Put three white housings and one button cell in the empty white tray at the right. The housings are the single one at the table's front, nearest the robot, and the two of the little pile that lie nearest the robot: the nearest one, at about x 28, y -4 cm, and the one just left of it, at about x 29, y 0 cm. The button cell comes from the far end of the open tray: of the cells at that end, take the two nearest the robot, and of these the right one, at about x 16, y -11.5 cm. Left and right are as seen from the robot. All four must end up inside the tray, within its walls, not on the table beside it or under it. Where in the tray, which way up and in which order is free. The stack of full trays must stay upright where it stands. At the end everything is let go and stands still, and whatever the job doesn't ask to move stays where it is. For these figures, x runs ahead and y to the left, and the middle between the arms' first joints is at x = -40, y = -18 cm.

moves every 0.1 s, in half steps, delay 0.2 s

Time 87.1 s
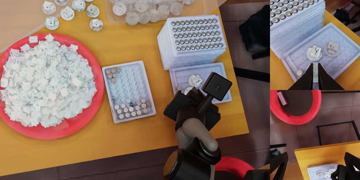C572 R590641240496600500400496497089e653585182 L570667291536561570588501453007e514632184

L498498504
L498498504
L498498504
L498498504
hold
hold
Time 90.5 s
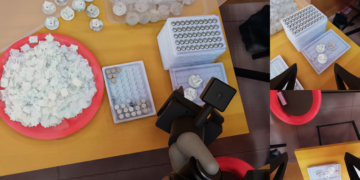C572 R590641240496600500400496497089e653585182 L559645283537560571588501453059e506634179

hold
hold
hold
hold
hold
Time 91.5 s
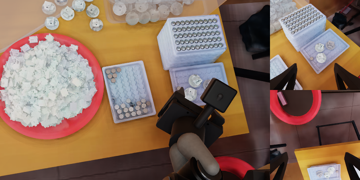C572 R590641240496600500400496497089e653585182 L560645282537560570588501453059e506634179

hold
hold
hold
hold
hold
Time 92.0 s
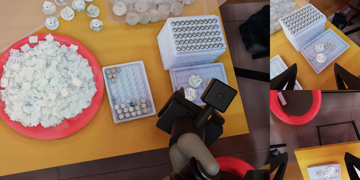C572 R590641240496600500400496497089e653585182 L560645282537560570588501453059e506634179

done
